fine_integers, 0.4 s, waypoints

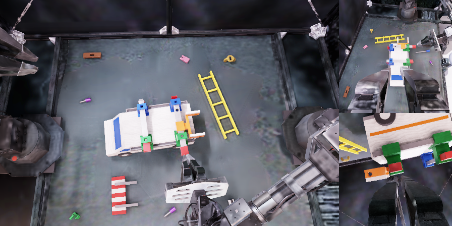R -85 -26 165, 80 19 -57, -9 98 20, 0. L 30 244 473, 9 -75 -66, -99 -13 1, 15. Camera -188 29 822, 34 -2 -94, -3 -100 1
-8485,-2577,16494,49,21958,2698,0,2955,24364,47331,18398,-16093,8337,1534

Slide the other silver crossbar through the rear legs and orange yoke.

-8891,-2764,14694,84,21271,2698,0,3039,24336,47270,18472,-16067,8274,1499
